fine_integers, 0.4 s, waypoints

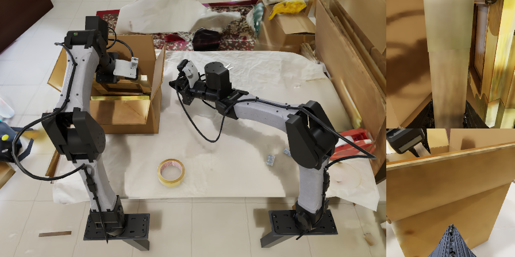R 418 118 240, 46 86 -21, 88 -48 -1, 0. L 458 322 243, 42 2 -91, -91 5 -41, 20. Camera -162 49 844, 55 0 -84, -2 -100 -1
41831,11775,24014,-17599,-10362,-14076,0,45757,32185,24287,-19237,20197,-3973,1998

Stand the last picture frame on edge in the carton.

41831,11776,24015,-17597,-10366,-14105,0,47517,32323,20113,-19776,20339,-3953,0
